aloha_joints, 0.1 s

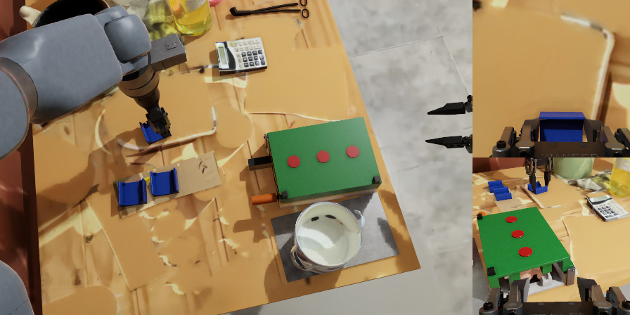R joints -117 -30 51 75 85 25 -67, 493 -288 133, 14 84 -53, 99 -17 0, 51. L joints 118 78 -42 -77 -96 27 40, 550 223 17, -1 0 -100, -90 -43 1, 48. Camera 158 -8 868, 35 8 -93, 3 -100 -7
[2.055, 1.364, -0.736, -1.342, -1.668, 0.480, 0.702, 0.46, -2.047, -0.525, 0.898, 1.303, 1.486, 0.436, -1.163, 0.50]

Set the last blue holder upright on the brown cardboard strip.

[2.035, 1.363, -0.735, -1.348, -1.663, 0.484, 0.720, 0.04, -2.047, -0.525, 0.898, 1.303, 1.486, 0.436, -1.163, 0.50]
